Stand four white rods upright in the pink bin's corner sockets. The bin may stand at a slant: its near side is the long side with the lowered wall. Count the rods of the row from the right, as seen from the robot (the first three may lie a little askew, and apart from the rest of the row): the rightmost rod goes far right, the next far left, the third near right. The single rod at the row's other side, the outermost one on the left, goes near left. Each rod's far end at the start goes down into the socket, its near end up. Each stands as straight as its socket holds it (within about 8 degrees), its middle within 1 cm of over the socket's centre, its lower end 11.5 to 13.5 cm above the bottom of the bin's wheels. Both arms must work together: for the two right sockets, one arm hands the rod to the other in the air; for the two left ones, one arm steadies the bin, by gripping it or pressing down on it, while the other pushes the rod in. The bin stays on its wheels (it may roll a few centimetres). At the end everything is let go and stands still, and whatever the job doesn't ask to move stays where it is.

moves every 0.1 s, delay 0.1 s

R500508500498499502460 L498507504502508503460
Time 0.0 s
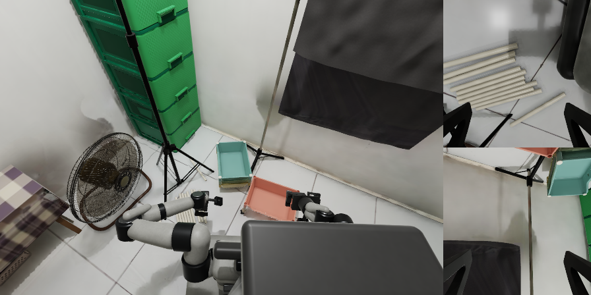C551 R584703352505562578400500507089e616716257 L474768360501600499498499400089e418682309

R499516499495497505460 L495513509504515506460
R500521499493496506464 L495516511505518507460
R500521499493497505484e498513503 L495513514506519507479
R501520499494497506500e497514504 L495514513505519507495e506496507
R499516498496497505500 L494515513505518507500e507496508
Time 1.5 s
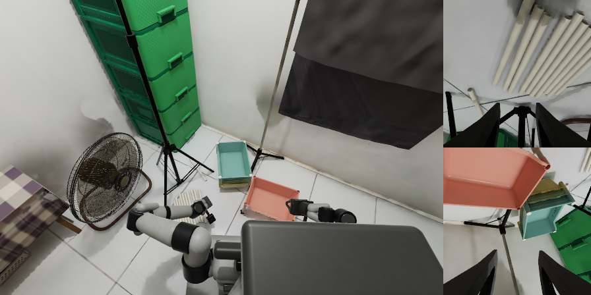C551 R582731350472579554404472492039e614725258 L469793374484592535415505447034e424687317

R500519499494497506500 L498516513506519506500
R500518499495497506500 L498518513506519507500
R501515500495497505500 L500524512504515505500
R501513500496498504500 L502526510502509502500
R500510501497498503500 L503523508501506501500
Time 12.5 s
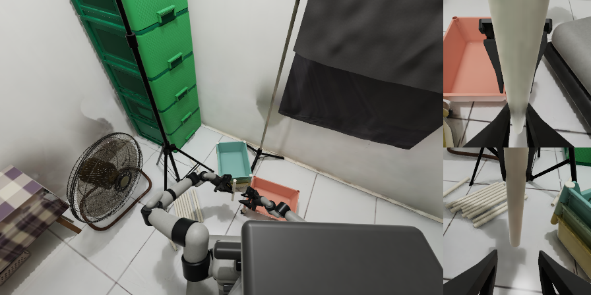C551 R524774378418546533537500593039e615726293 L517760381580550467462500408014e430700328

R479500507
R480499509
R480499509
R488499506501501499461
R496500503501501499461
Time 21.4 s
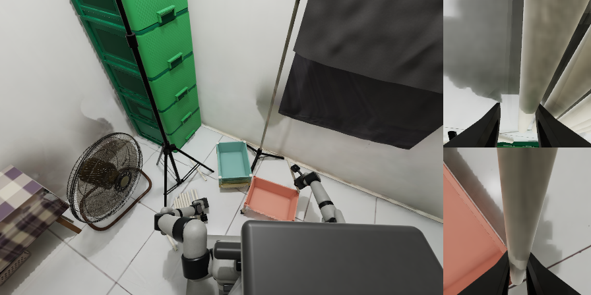C551 R619786406484595527585499553015e614709311 L463832394485586548405500469033e437719326

R501500497512501509490
R505500490515501510490
R508502487515501510490
R509504487515500510490
R508505487515500510490e510510470
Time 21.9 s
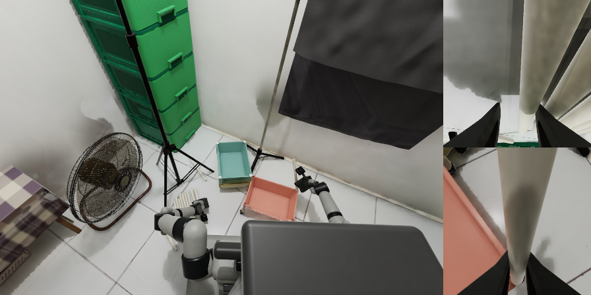C551 R619783406469579553585498553015e620712299 L463832394485587548405500469033e437719326

R508506487514501511490e506513472
R505509486513501511490
R503509488507500507490
R504508491506501505490
R506506492507501505490
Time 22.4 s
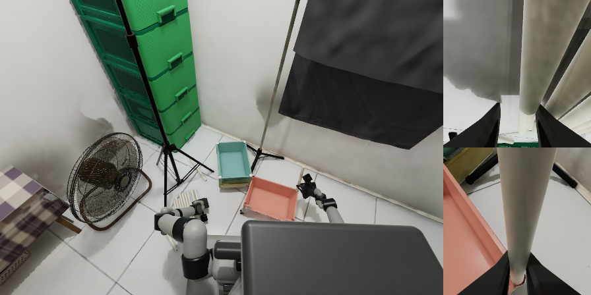C551 R621783403459561568585498553015e621716290 L463832394485587547405500469033e437719326

R505509490507501507490
R503506493506500506490
R501504495506500506490
R500502496506500506490
R500503496505500505490
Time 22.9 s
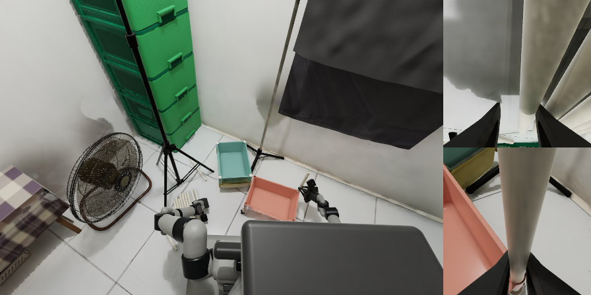C551 R623785400456548576586498552015e620721287 L463832394485587547405500469033e437719326

R499502497503500503490
hold
hold
R499498501
hold
hold
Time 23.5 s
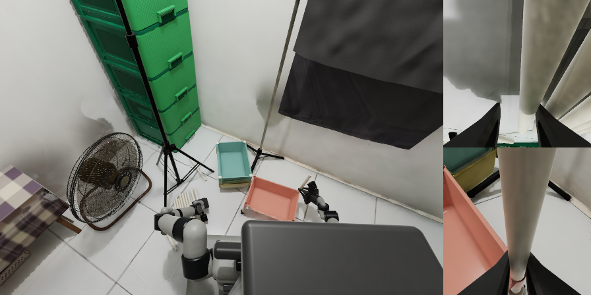C551 R623786399455544577586498551015e619724286 L463832394485587547405500469033e437719326

hold
hold
hold
R500505500 L500500500500500500467
R500510500 L500500500500500500467
R500510499499500500520 L500500501500500500481
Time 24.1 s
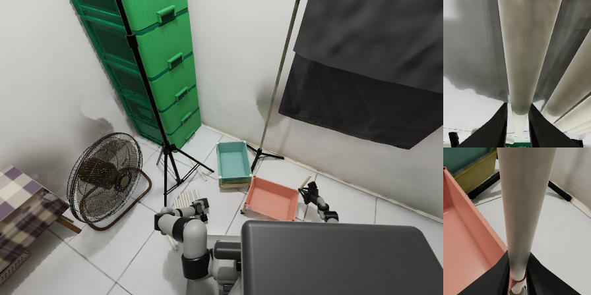C551 R624787399455543578586499551015e619724286 L463832394485587547405500469014e437719326

R498504500499499499520 L500500501500500500487
R499503499499499499518 L500500500500500500487
R499503499 L500500500500500500487
R499503499
R499503499
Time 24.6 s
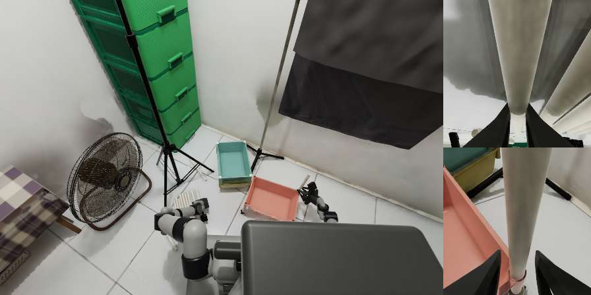C551 R624788400454543578586499551033e619725286 L463832394485587547405500469014e437718326

R499502499
R506497490 L500487500
R513492480 L500475500
R510491476499498499507 L498464501499499500490
R501494477499496499507 L494460503499498500490
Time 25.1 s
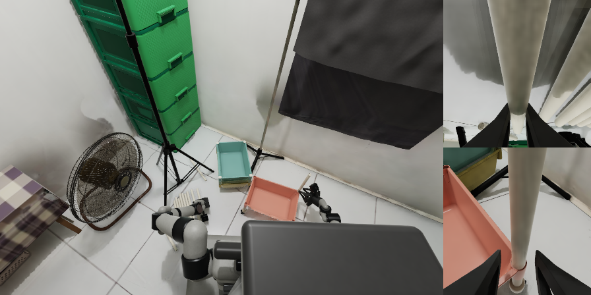C551 R626785395454543577585499552034e620722284 L465826393487587547405502470014e435715325

R495496483499495500505 L495467502
R489497484499493499500 L503471498494495496490
R480493484499491499500 L512472494489493491490
R482494488500492500500 L510478499492495493490
R479499491499492499500e502496497 L508479504493494494490
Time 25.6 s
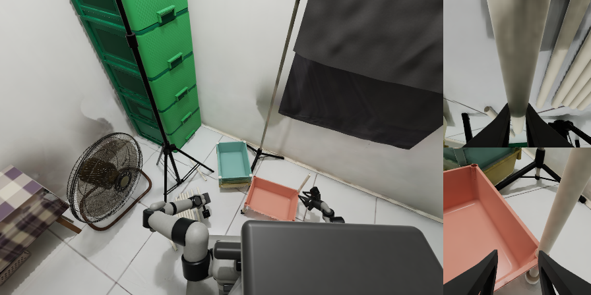C551 R620782388445544571579498561039e624713280 L469811392492592537407507465014e430704325

R470500493499490500500e500502496 L512482496489493492490
R470502493498490500500 L510486496492495493490
R473502493498490500500 L512483500493495493490
R468495496500489499500 L514483496489493491490
R471494498500491500500 L511485497492495493490
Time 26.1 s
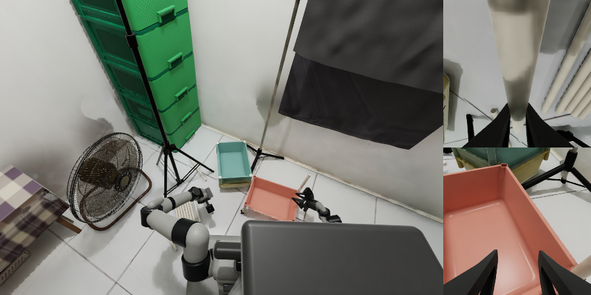C551 R606781385434545560567498574039e624712280 L476803390504598519413513453014e429699325

R472497496500491500500 L512483500493495493490
R469498495499490499500 L515483495489493491490
R471496496500492500500 L511486497491494493490
R471495497500492500500 L512485499492495493490
R468496496500491500500e497509499 L516483495489494491490
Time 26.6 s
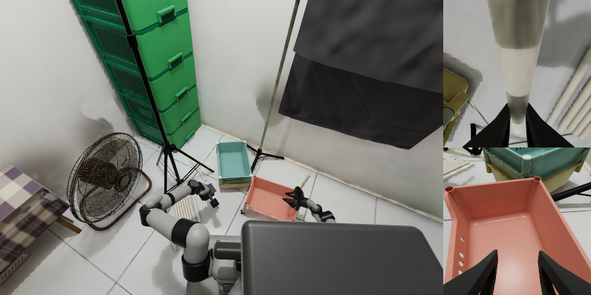C551 R593780383427547550556498583039e624713281 L483795388517598506419517443014e429697326

R470496496500492501500 L512486498492495493490
R472496498500494501500 L512486498492495493490
R469497497500494500500 L516484495489494491490
R471494497500495501500 L514486497491496492490
R473495497500496500500 L515486496491496492490
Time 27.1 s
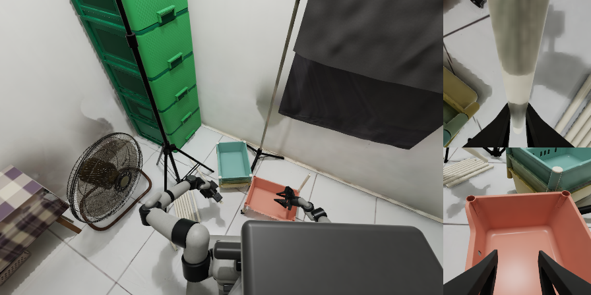C551 R577779381421546540545499589039e623716281 L490787387531595493428519433014e429697327

R470496497500496499500 L517484495489494491490
R471495498501497500500 L514486497492495493490
R473495499501498500500 L514487496491495492490
R470496499501498500500 L517484494488494490490
R471495497e495512499 L513487497491495492490
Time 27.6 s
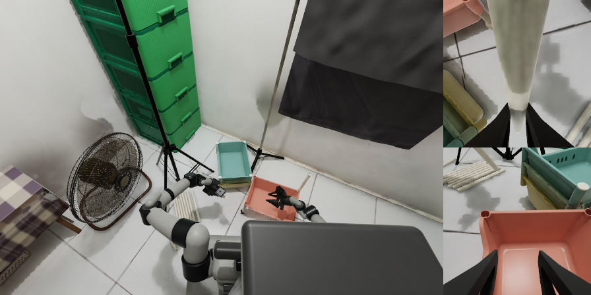C551 R564778380419547535539499592039e622718282 L498779385547586481438517423014e430697327

R473495499501499500500 L514487496491496492490
R470496499 L518485494488494491490
R473494498 L514488496491495493490
R473493499 L515486496492496492490
R471496499 L517483495489495490490
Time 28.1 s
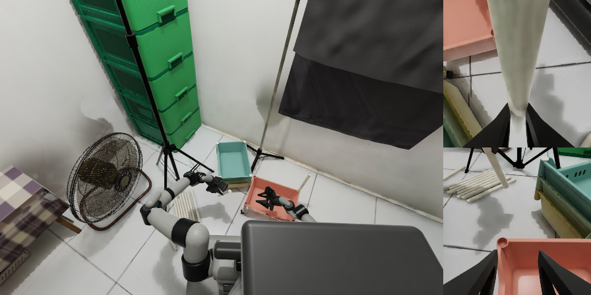C551 R551777379419548534538499592039e620724282 L504772384560576474447513416014e430698328

R471494498 L514486496491496492490
R474494500 L515487495491496493490
R476496501501500500500 L516486494490496492490
R472494497 L516486495491496492490
R485494501 L509492497495498495490
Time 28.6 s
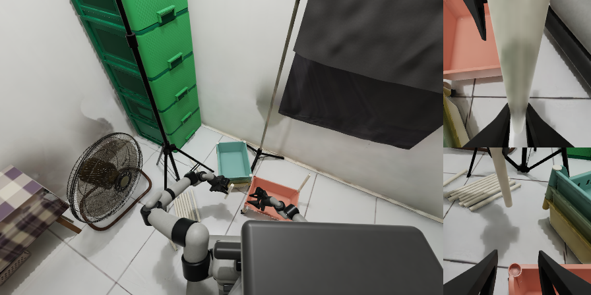C551 R537776377418547532537500593039e617729284 L511765383572562469456506410014e430699328

R489495502 L508494496495499496490
R488498501 L508492497495498495490
R485497499e498500506 L509492497495498496490
R489496500e500497507 L507494497496499497490
R494496502 L505495498496499497490
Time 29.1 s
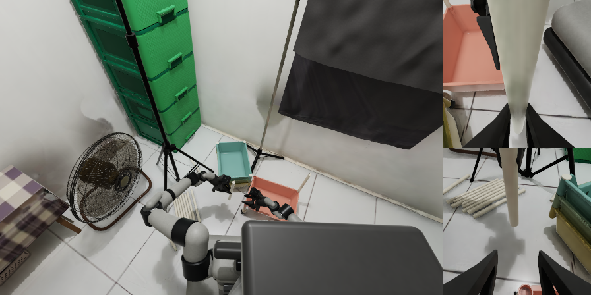C551 R530775377417546532536500593039e615731285 L515762382577556468460502408014e430700327

R495497502 L505495497497499497490
R494499500 L505496497497500498490
R493497500 L505496497497500498490
R494497501e501495506 L503497498497499498490
R494497501e502494507 L504497498497499498490
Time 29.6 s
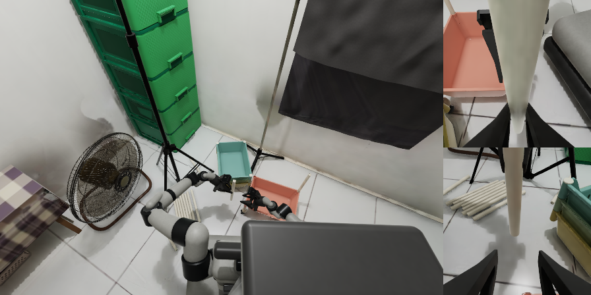C551 R527775376418547533537500593039e615731287 L516760381579552467462500408014e430701327

R498497502 L503497498
R503500503 L502498499
R502501502 L501499499
R502501501
R502501501
R502500501
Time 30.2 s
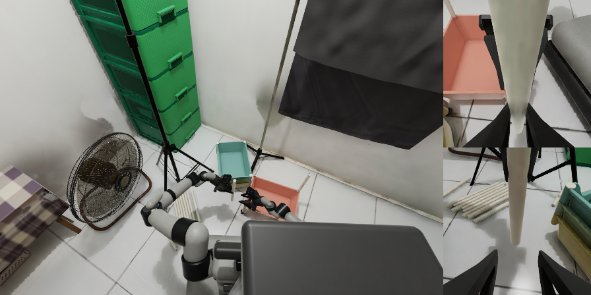C551 R527774377418547533537499593039e615730288 L517760381580551467462500408014e430701327

hold
hold
hold
hold
R491500503
R483501505
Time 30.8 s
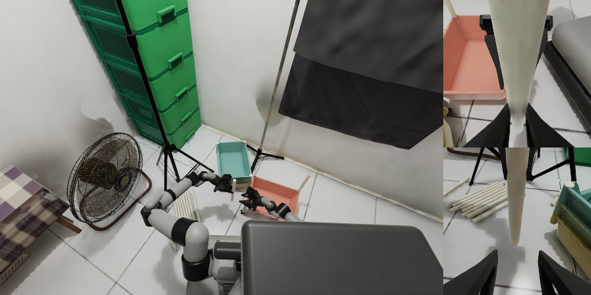C551 R526774377418547533537499593039e614731289 L517760381580550467462499407014e430701327

R477500507
R478498509
R479498509
R478498509
R486499506501500500461e492503510
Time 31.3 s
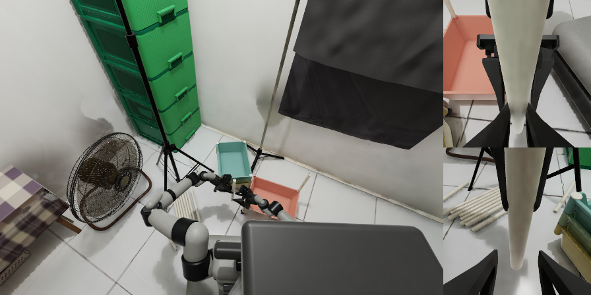C551 R517774380418546533537500593039e609736292 L517760381580550467462499407014e430701327

R494498504501500500461e498499506
R501499503501500499475
R501500501500500499486
R501500500500500499486
R501500501500500500486
L500500500500500500521
L500500500500500500521
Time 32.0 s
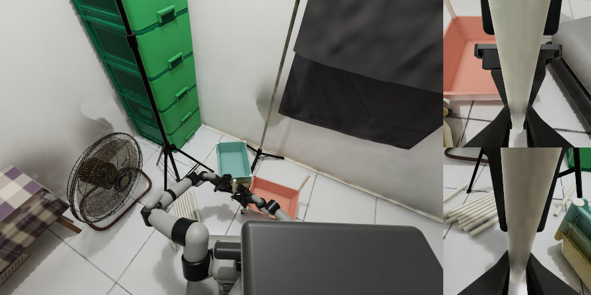C551 R514774381418546533537499593015e607737295 L517760381580550467462499408015e430701327

L500500500500500500518
hold
hold
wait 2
R513494499500501499490 L490500504
R527488499499503499490 L481501507501500501500
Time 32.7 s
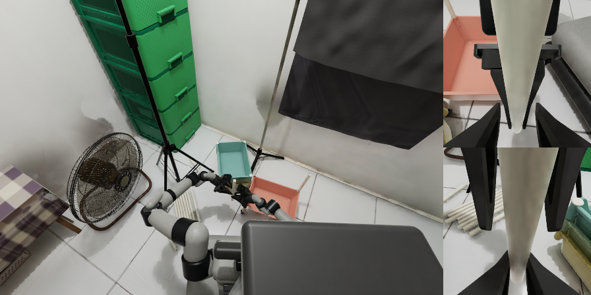C551 R515774381418547533537499593015e608736295 L517760381580550466461499408033e430701327

R532485500500503498490 L476501510
R525492510498506497490 L495511502503499505507
R518497520496509497490 L515520495505499508507
R514495526497510497490 L526521491505499508505
R513489531500510497490e497495516 L529517493506499507500
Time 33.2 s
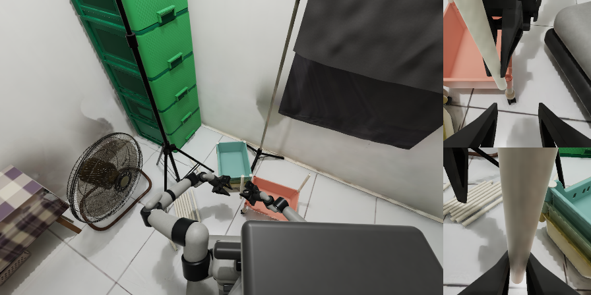C551 R529771387425553540548502588015e613729295 L517766380576558469463499407039e430701328

R513490531499510497490e496495517 L527518496507499508500
R513493528498509496490 L526517494506500507500
R512492528498509497490 L528517493506500507500
R513491530498510497490 L529518494507499507500
R513490530499510497490 L528517494506499506500
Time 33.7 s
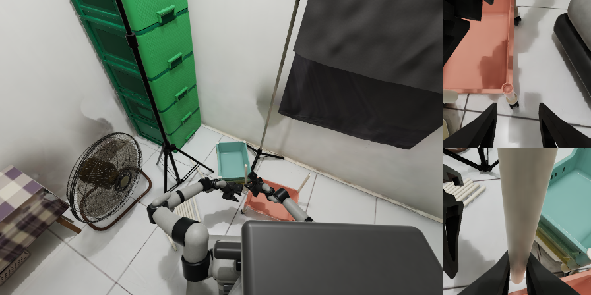C551 R537769400436560549562502578015e611728302 L530776376568570477464504407040e436704331

R512490530499510497490 L529517494506500506500
R513491530498510497490 L528519495506499508500
R513491530498509497490 L529518493506500507500
R512489530498509497490 L530516493506500506500
R512490529498510497490 L529517495507499506500
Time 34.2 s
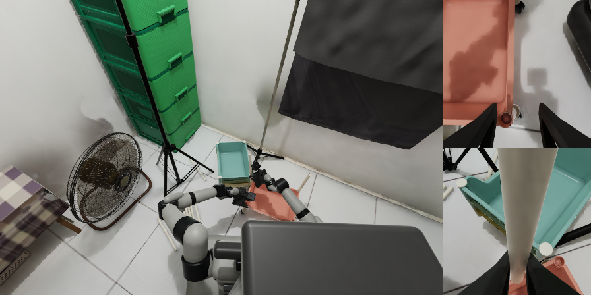C551 R545767413449567555574501567015e606728310 L543785371559579484464508407040e445709336

R511490528499509498490 L527517494506500506500
R505492518500505499490 L517512496503500504500
R504494514500504499490 L513509499503499503500
R505495514499505498490 L511510500504499504500
R507495515499505498490 L511511498504499504500
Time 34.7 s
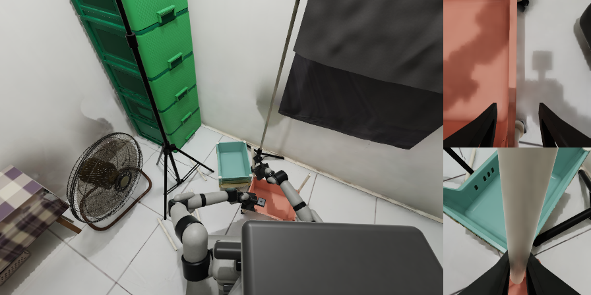C551 R550765422458570557581501559015e602727316 L552791368552585489464510407040e453712339

R504492514501504499490 L512507498503500502500
R504494512501504499490e492503506 L508506501503500502500
R504497509500503499490 L505507501503499502500
R502497507 L505506500
R502497506500502499490 L504504500
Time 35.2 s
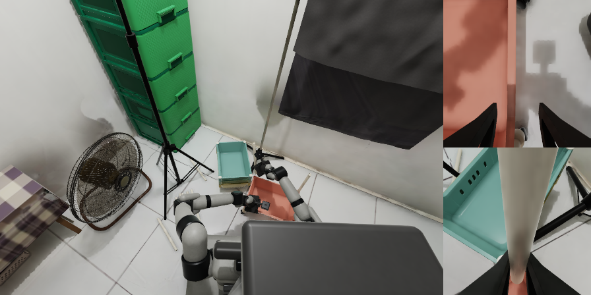C551 R553764426462571559584500554015e599727320 L556793366550586491464512408040e457715339

R501496505 L503504502502500502500
R500496506 L503505502502500502500
R503497507501502499490 L504504501
R502497505 L502503501
R500496503 L499503502
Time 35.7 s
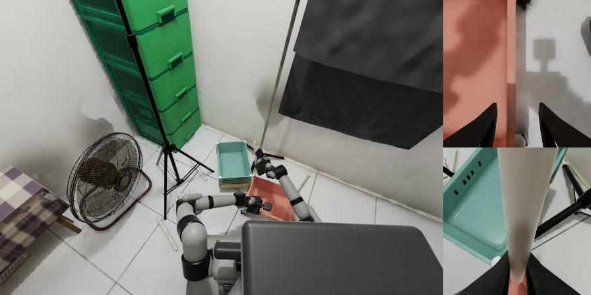C551 R554764428463572559585500553015e598727321 L559795366549587492463512408040e460716340

R501497503 L498502503
R500497503 L498502503
R500497502 L498502503
R500497502 L498502503
R500497502 L499501502
R500498501
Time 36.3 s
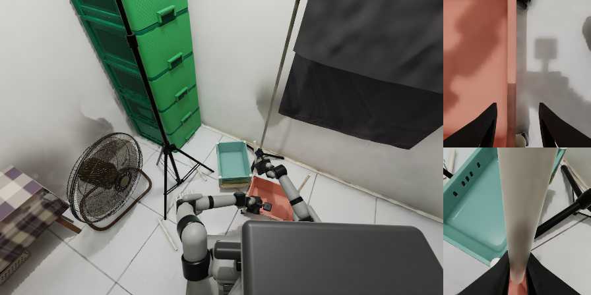C551 R554763428464572560585500552015e598727321 L559795366549587493463513408040e460716340

hold
hold
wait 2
R496507506496500497490 L507511501
R492514512492500495490 L513522503
R485516514490499495490 L520527501
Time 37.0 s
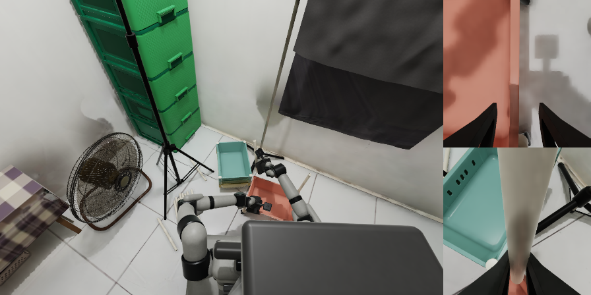C551 R555766431469576557586498550015e595725324 L559800368547588494464513408040e463718340

R483514511491498496490 L522522500500500499500
R488508506495498498490 L516512499
R492508503496499499490 L514509501
R494512501496499499490 L512510503
R494513499496499498490 L512511502
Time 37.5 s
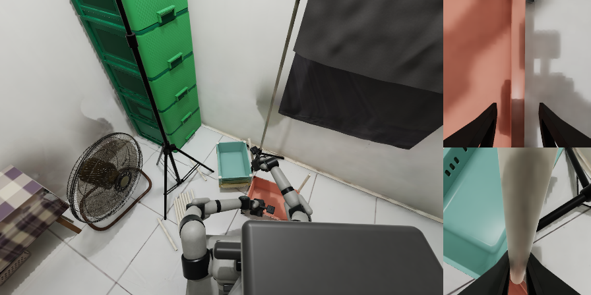C551 R552772435473583549586499551015e587720333 L565810368547588495464513407040e471724338

R492510499497498499490 L512508499
R494506500 L509503501
R497506498 L505500500500501499461
R497507497 L503498500500501499461
R498509496 L502498500499500499475
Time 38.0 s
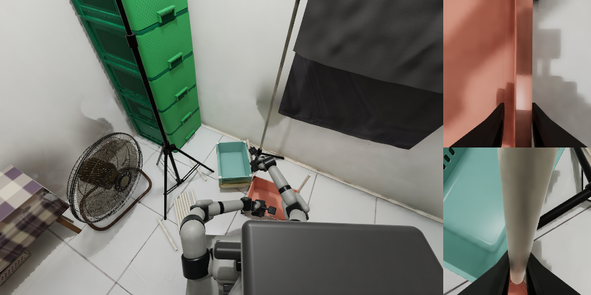C551 R551774436474584547586498551015e585719334 L568812368548588494464514408005e474727338

R499509496 L502498500
R499511495 L502498500
R500512494 L502498500
R500511494 L502498499
R501509495 L502499498
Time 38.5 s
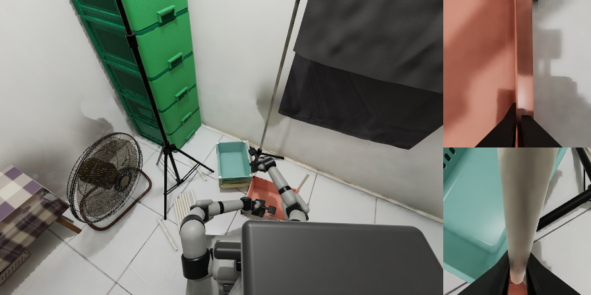C551 R551776435473584547586499551015e585720334 L568812369548588495464514408003e474727338

R499505497 L501499499
R499504498
R499503498 L501499499
R499504498
R499503498
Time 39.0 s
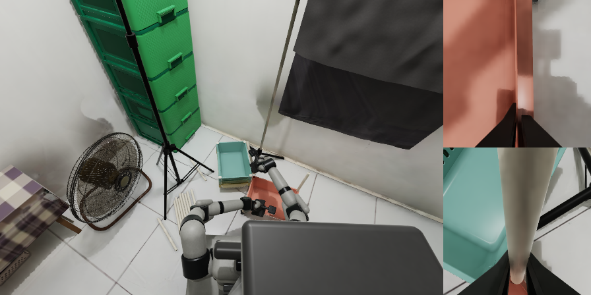C551 R551777435473584547586499552015e585720334 L568812369548587494464514408003e474727338

R499502498
R500502498
R500502499
hold
hold
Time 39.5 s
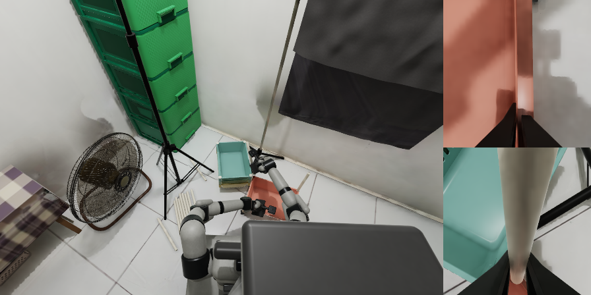C551 R551778434473584546585499552015e585721333 L568812369548587494464514408003e474727338

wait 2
R497499502
R494499504
R492500504
R491497505
R494496505
R497497503
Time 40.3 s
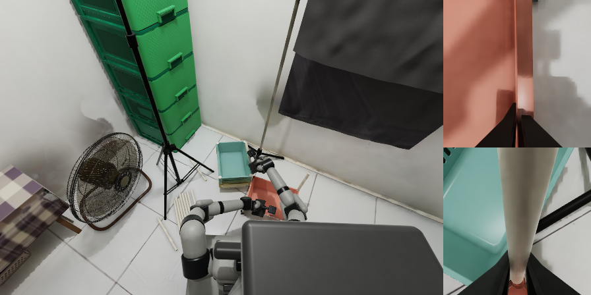C551 R548779435473585546585500552015e583721334 L568812368548587494464513408003e474727338

R499498502
R499499501
R499498501
R499498501
R499498501
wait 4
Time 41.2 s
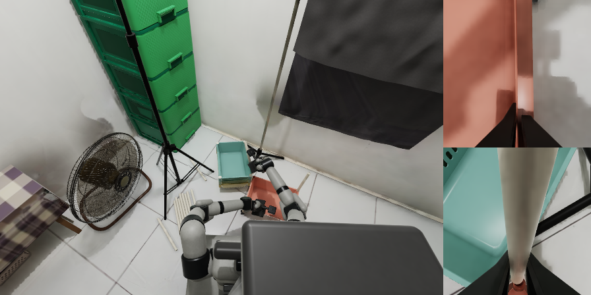C551 R548778436472584546585499552015e583720335 L568812368548587494464513408003e474727338

hold
R504502498
R507503495
R509505490
R510508486
R510512486
R509512488
R506511491
